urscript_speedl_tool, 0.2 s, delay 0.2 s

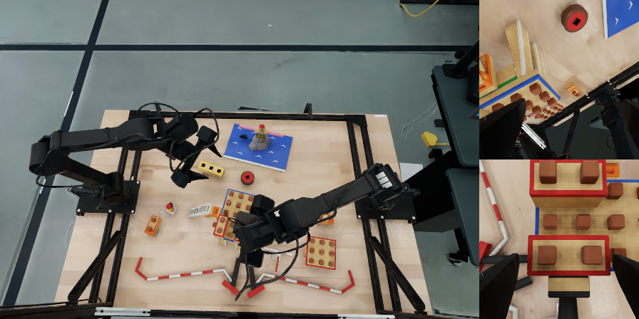R 14 848 164, -47 87 13, 25 -1 97, 69. L -88 803 353, 65 75 -8, 52 -36 77, 73. Camera 1034, 0 91 42, 100 0 0

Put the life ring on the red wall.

speedl(in_tool([-0.002, 0.002, -0.029, 0.00, 0.00, 0.00]), a=5) # right
rq_move(35) # right
speedl(in_tool([0.011, 0.028, 0.048, 0.19, 0.08, -0.02]), a=5) # left
rq_move(21) # left
